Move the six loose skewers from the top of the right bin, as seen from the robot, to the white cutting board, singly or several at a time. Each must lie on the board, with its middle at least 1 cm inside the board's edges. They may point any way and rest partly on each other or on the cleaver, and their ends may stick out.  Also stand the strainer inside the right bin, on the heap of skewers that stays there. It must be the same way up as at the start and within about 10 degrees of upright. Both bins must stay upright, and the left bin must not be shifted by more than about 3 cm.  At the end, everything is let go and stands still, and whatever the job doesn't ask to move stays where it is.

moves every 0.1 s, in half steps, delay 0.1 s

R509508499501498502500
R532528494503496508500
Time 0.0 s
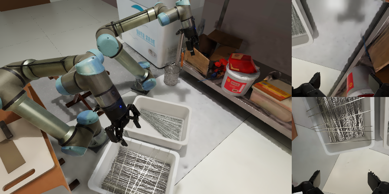C545 R486640338541587474553501585087 L581641497539589475552501585087

R562560489505492518500
R590594485507488526500
R604624480511484531500
R609652477515482533500
R602674477516482535500
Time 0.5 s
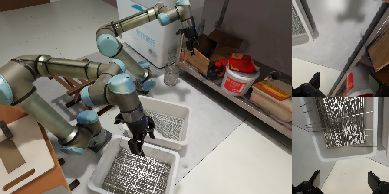C545 R506663335524596484543505590087 L581641497539589475552501585087

R589682478517482534500
R571680480518484531500
R551662484516486525500
R534632490513490520500
R518584495509494511500
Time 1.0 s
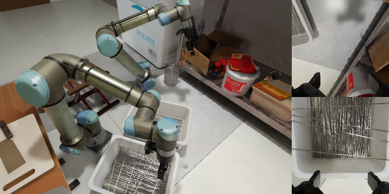C545 R521702331502600498531501595087 L581641497539589475552501585087

R508536497505498504500
R503508498
hold
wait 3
R500512500
R500524500
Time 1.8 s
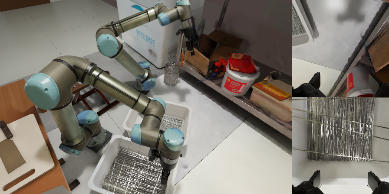C545 R522707330500600500530500595087 L581641497539589475552501585087

R500534500
R500534500
R499534498
R499532498
R499530498
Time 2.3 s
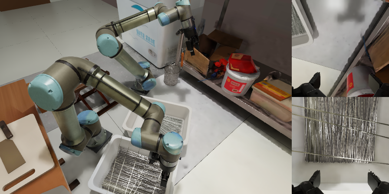C545 R522714330500600500530500595087 L581641497539589475552501585087

R500530500
R500532500
R500534500
R500534500
R500532500
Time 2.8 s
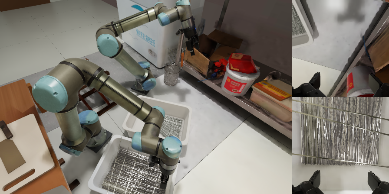C545 R522721330500600500530500595087 L581641497539589475552501585087

R500532500
R500530500
R488520503
R476508506
R468500509
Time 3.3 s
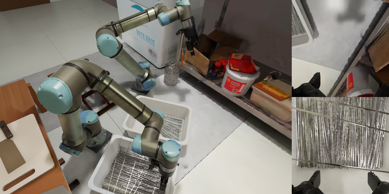C545 R520727330500600500530500595087 L581641497539589475552501585087

R470496510
R470498510
R470498510
R473498510
R473496510
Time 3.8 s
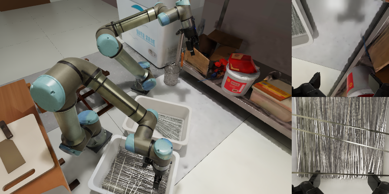C545 R514727332500600500530500595087 L581641497539589475552501585087

R470498510
R470498510
R470498510
R470498510500502500500
R469498511
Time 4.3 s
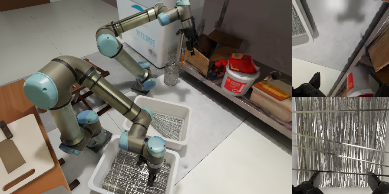C545 R507727335500600500530500595087 L581641497539589475552501585087

R473498510
R473498510
R472498508
R469498511
R469498511
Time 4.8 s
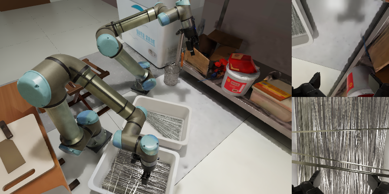C545 R500727337500600500531500595087 L581641497539589475552501585087

R469498511
R470498510
R473498510
R473498510
R470498510500502500500
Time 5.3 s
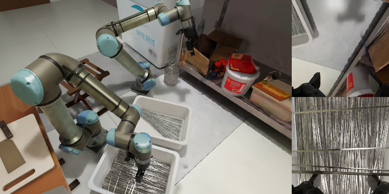C545 R493727339500600500531500595087 L581641497539589475552501585087

R469500511
R469500511
R469500511
R469498511
R473498510
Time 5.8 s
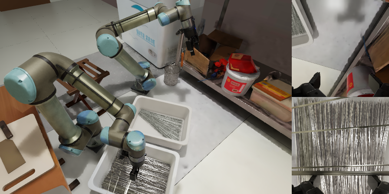C545 R486727342500600500532500595087 L581641497539589475552501585087

R473498510
R470500510
R467500512
R469500511
R469498511
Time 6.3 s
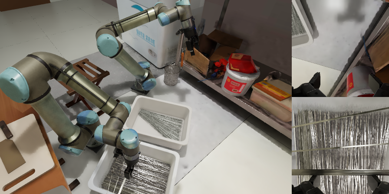C545 R479727344500600500532500595087 L581641497539589475552501585087

R469498511
R472498511
R473500510
R472500511
R469500511
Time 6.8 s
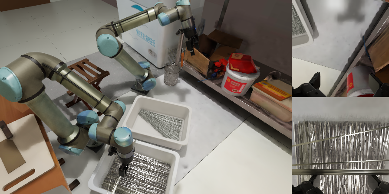C545 R472727346500600500532500595087 L581641497539589475552501585087

R469500511
R469500511
R469500511
R472500511
R487472506
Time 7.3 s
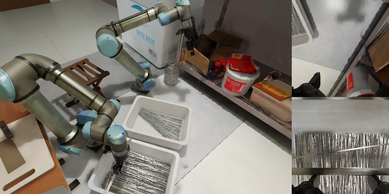C545 R465727348500600500532500595087 L581641497539589475552501585087

R500444500
R497410495
R481402493500496500500
R482432495499542498500
R493472497500588500500
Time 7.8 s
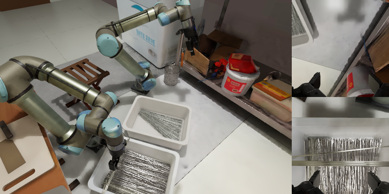C545 R462710348500600500536500593087 L581641497539589475552501585087

R502500499500622500500
R502500499500620500500
R502498499500620500500
R503498501500622500500
R501498502500622500500
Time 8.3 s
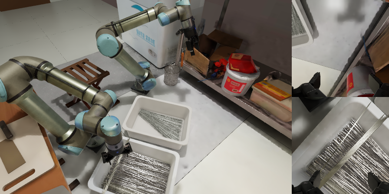C545 R462710348500600500595500531087 L581641497539589475552501585087

R501498502500622500500
R500498500500576500500
R500498500500530500500
hold
hold
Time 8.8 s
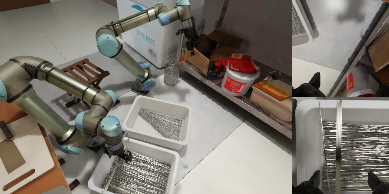C545 R462710348500600500595500470087 L581641497539589475552501585087

hold
R498516497
R486560493
R470598491
R467590493
R482546498
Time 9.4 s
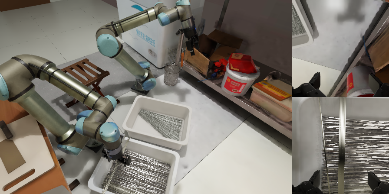C545 R459721347500600500595500470087 L581641497539589475552501585087

R494514499
hold
hold
hold
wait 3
R500498500500500500460
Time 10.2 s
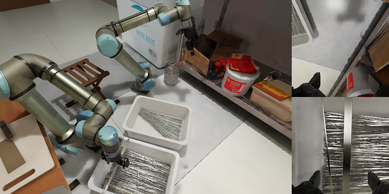C545 R458725346500600500595500470087 L581641497539589475552501585087

R500494500500500500460
R500492500500500500460
R502490499500500500460
R502492499500500500460
R502492499500500500460
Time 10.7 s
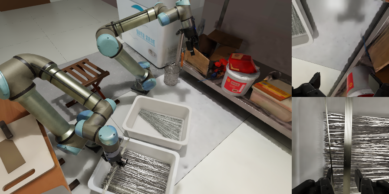C545 R458724346500600500595501470036 L581641497539589475552501585087

R502490499499500498471
R502490499499500498486
R502490499500500500486
R503492501500500500486
R504472500
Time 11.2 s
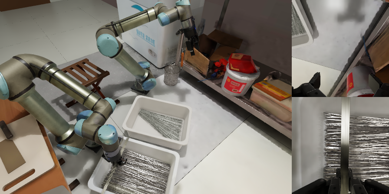C545 R458723346500600500595500470014 L581641497539589475552501585087

R504452500
R507414493502510503490
R506394491503520505490
R507374488505532508490
R506374491505534508490
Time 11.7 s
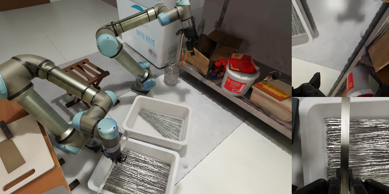C545 R459704345497600502592504460014 L581641497539589475552501585087

R507370488508536509490
R505374490508536509490
R505374490509536511490
R506374491508536512490
R507376488507534510490
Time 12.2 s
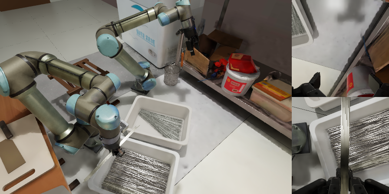C545 R460678343491599510578513438014 L581641497539589475552501585087

R505378490507534510490
R505402492504528507490
R504424495504522507490
R502462499502510503490
R502482499
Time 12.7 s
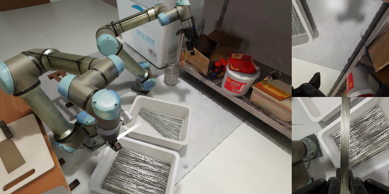C545 R461654341487598516560521423014 L581641497539589475552501585087

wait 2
R496498498500502500490
R482500488500508500490
R462502475502518499490
R441504464502528499490
R421506458502536499490
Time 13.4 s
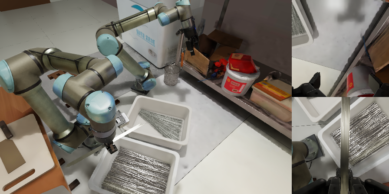C545 R455654337488598518553522418014 L581641497539589475552501585087

R400508455501544502490
R381508456501550502490
R366510463503556501490
R354510473503560501490
R345512486503562501490
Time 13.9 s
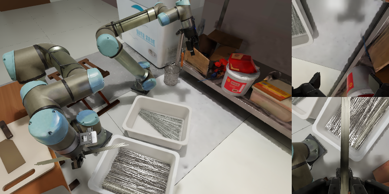C545 R431656328495597523521523405014 L581641497539589475552501585087

R342512499503564501490
R341512515502564499490
R344510532502566499490
R351510546502564499490
R363510557503562498490
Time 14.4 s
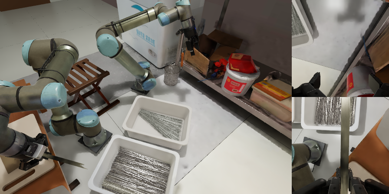C545 R391659331508597524466525409014 L581641497539589475552501585087

R376510566503558498490
R391510571502554499490
R408510571502548499490
R426508567502542499490
R443506556502534499490
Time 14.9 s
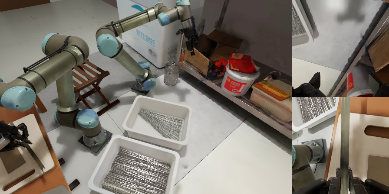C545 R368661345518596520435527429014 L581641497539589475552501585087

R462504544502526499490
R477502527500516500490
R492502513500506500490
hold
hold
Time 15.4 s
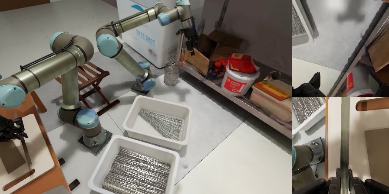C545 R361662353521596518425528440014 L581641497539589475552501585087

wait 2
R498520497
R493558493
R491574494
R493548497
R497514499
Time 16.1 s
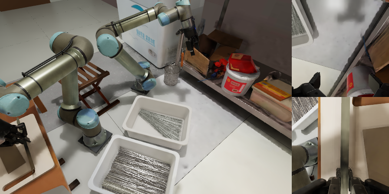C545 R360672352521596518425528439014 L581641497539589475552501585087

hold
hold
hold
R498498501500500500519
R498498501500500500519
R500496500500500500519
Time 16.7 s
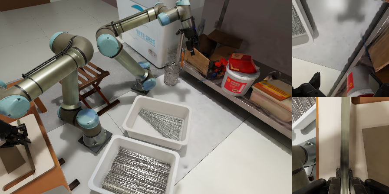C545 R360672352521596518425528439018 L581641497539589475552501585087

R500494500500500500510
R500458500
R500424500
R500392500
R500386500
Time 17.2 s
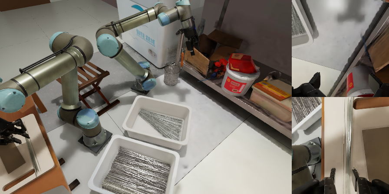C545 R360660352521596518425528439033 L581641497539589475552501585087

R500424500
R500470500
hold
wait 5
L501506516500492500500
L501520557502470503500
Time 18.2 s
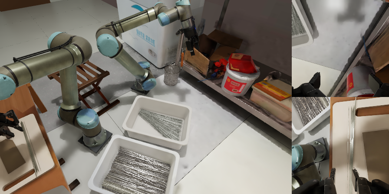C545 R360650352521596518425528439033 L581641497539589475552501586087

L499540613502440506500
L489556657502414506500
L474566681500400504500
L457568680502394503500
L446564663502402503500
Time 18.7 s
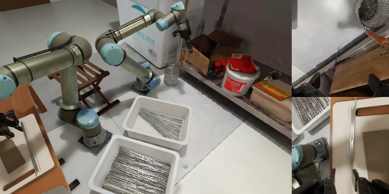C545 R360650352521596518425528439033 L577654531542591504488501599087

L445550628501418502500
L461532583500446500500
L481514536502476499500
L495504508
hold
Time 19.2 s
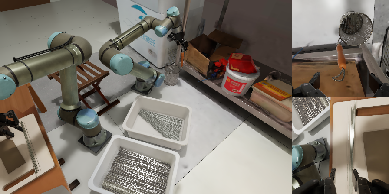C545 R360650352521596518425528439033 L569661549537591521451500587087

hold
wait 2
L507524503
L517576508
L524620508
L518612502
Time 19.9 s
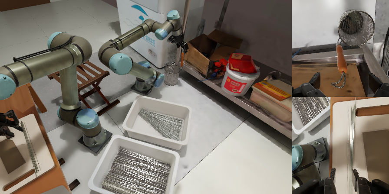C545 R360650352521596518425528439033 L571669550537590521451500587087

L509560499
L502518499
hold
hold
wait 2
L500500500498500501460
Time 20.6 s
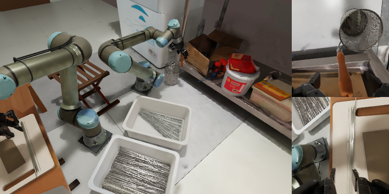C545 R360650352521596518425528439033 L573679550537591521451500587087

L500498500498500501460
L500498500500500500460
L501496502502500499460
L500498500500500500460
L500498500500500500460
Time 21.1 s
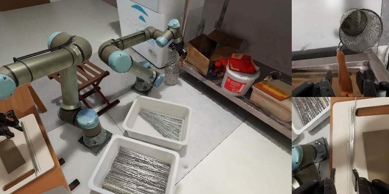C545 R360650352521596518425528439033 L573679550537591521451500587034

L500498500500500500466
L501498502500500500477
L500498500500500500477
L500498500500500500477
L500480500
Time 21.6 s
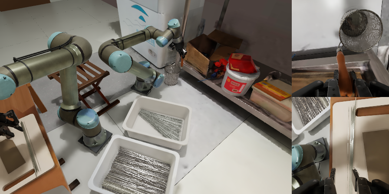C545 R360650352521596518425528439033 L573679550537591521451500587023

L500464500
L500432500
L500416500
L500398500
L500396500
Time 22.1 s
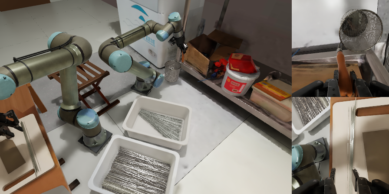C545 R360650352521596518425528439033 L573664550537591521451500587023

L500398500
L500404500
L500424500
L500442500
L500472500
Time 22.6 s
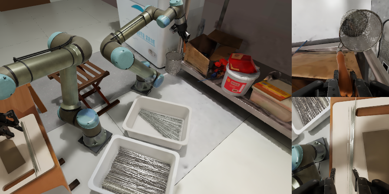C545 R360650352521596518425528439033 L573644550537591521451500587023

L500488500
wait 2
L503500498
L511496491500506500490
L521490477500514500490
L533482462500522500490
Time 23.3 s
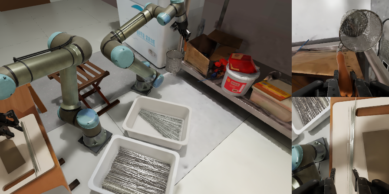C545 R360650352521596518425528439033 L574642548537591519454500589023

L542478447500528500490
L552474433500536500490
L557472415500542500490
L562468398498548501490
L564468378498552501490
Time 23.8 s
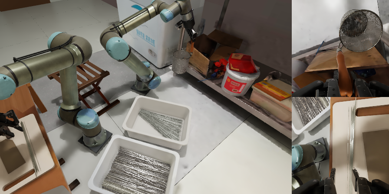C545 R360650352521596518425528439033 L584637534541591509478500598023

L564470359501556502490
L558472339501560502490
L549472318500564500490
L537476300500566500490
L520480280500568500490
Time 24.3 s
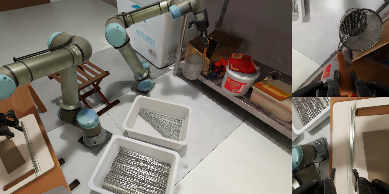C545 R360650352521596518425528439033 L598629493539591488530500595023

L499486263500570500490
L475490247500572500490
L448496239500574500490
L419502235500574500490
L389508236500572500490
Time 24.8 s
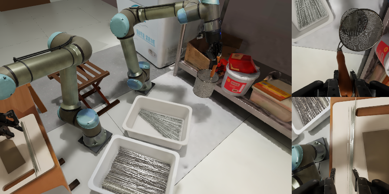C545 R360650352521596518425528439033 L591627435526591468578500563023

L359514241500570500490
L332518251500570500490
L308524269500568500490
L288530290500566500490
L274532313500562500490
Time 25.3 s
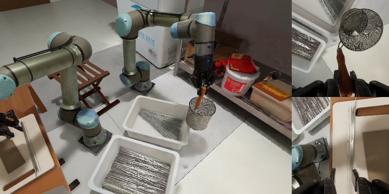C545 R360650352521596518425528439033 L552632379505591460599500513023

L267534339500560500490
L264534364500556500490
L272536390500550500490
L284534413498544501490
L303532435498540501490
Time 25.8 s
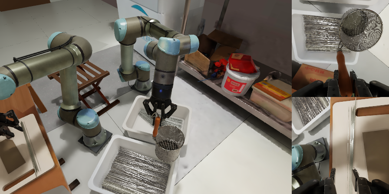C545 R360650352521596518425528439033 L499640349488591461595500470023

L329528453500534500490
L361524466500528500490
L398518478500520500490
L439512490500512500490
L473504496
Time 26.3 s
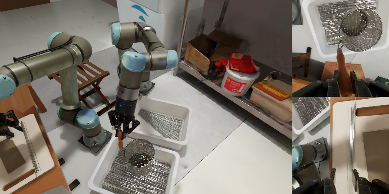C545 R360650352521596518425528439033 L469645341480591464587500451023

L494502499
hold
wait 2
L507530496500500504490
L520596487501500509490
L533654488503500515490
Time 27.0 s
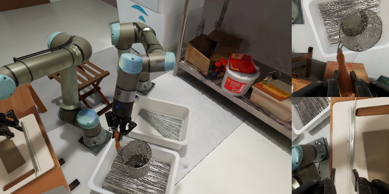C545 R360650352521596518425528439033 L469651340478591464587502450023

L530642495501500513490
L517574501500500507490
L504520500
hold
hold
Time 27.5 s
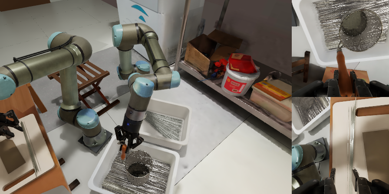C545 R360650352521596518425528439033 L473668340473589464587507450023

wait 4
L500504500
L500506500
L500506500
L500506500
L500506500
L500506500
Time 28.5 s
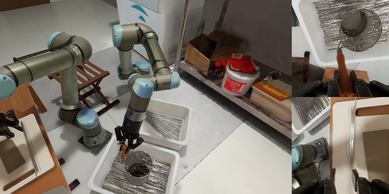C545 R360650352521596518425528439033 L473670340473589464587507450023

L500504500
hold
hold
hold
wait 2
L500500500500500500540
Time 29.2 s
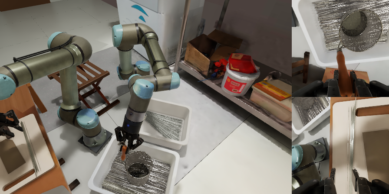C545 R360650352521596518425528439033 L473670340473589464587507450023

L500500500500500500540
L500498500500500500540
L500498500500500500540
L501482502500500500540
L501464502500500500529
